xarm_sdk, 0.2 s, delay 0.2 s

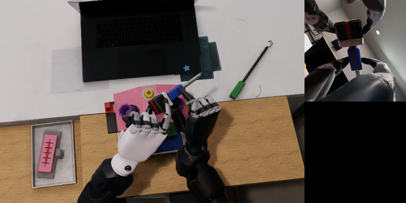R 469 -57 292, 74 55 38, -4 -53 85, 19, tips 10 94 161, 10 138 177, -5 100 117, -19 108 113, -38 117 111. L 437 -15 304, 96 -28 0, -17 -59 79, 36, tips 10 99 159, 11 159 162, 26 112 111, 34 109 111, 57 108 108. Camera 117 6 1117, 37 -1 -93, -3 -100 0
right.set_servo_cartesian([469.1, -56.5, 291.9, 65.8, -21.7, 136.3])
right.set_gripper_position(252)
right.move_thumb(10.2, 93.6, 161.3)
right.move_index(10.0, 138.4, 176.6)
right.move_middle(-4.9, 100.5, 117.3)
right.move_ring(-19.4, 108.3, 113.0)
right.move_little(-38.3, 117.3, 110.6)
left.set_servo_cartesian([436.5, -15.0, 304.4, 90.1, -38.0, 73.9])
left.set_gripper_position(475)
left.move_thumb(10.1, 99.5, 158.6)
left.move_index(11.1, 158.9, 161.9)
left.move_middle(25.8, 112.2, 110.9)
left.move_ring(34.2, 108.8, 110.7)
left.move_little(57.4, 107.8, 107.6)

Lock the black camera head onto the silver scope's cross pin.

right.set_servo_cartesian([469.1, -56.5, 291.9, 65.8, -21.8, 136.3])
right.set_gripper_position(0)
right.move_thumb(10.2, 93.4, 161.4)
right.move_index(10.0, 138.2, 176.5)
left.set_servo_cartesian([441.3, -20.1, 302.5, 90.3, -37.8, 73.9])
left.set_gripper_position(0)
left.move_index(11.1, 158.8, 161.9)
